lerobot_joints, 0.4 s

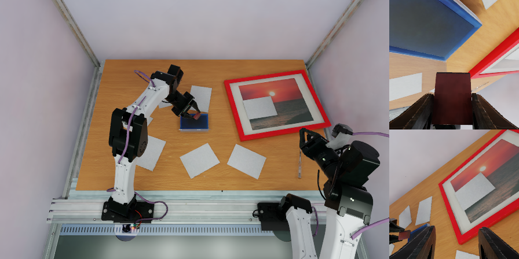R joints -19 33 48 -44 -23 26, 227 -316 279, 89 10 -45, -19 -81 -55, 37. L joints -20 129 110 -66 42 -60, 392 46 101, -16 -64 -75, 66 -64 40, 31. Camera -34 54 891, 41 -1 -91, 1 -100 1
{"right_j1.pos": -18.9, "right_j2.pos": 32.5, "right_j3.pos": 47.7, "right_j4.pos": -44.3, "right_j5.pos": -22.6, "right_j6.pos": 26.2, "right_grip.pos": 42, "left_j1.pos": -19.6, "left_j2.pos": 129.5, "left_j3.pos": 110.2, "left_j4.pos": -65.7, "left_j5.pos": 41.6, "left_j6.pos": -60.3, "left_grip.pos": 35}

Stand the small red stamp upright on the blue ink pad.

{"right_j1.pos": -18.9, "right_j2.pos": 32.5, "right_j3.pos": 47.7, "right_j4.pos": -44.3, "right_j5.pos": -22.6, "right_j6.pos": 26.2, "right_grip.pos": 41, "left_j1.pos": -21.2, "left_j2.pos": 127.0, "left_j3.pos": 113.1, "left_j4.pos": -66.5, "left_j5.pos": 36.2, "left_j6.pos": -85.9, "left_grip.pos": 28}
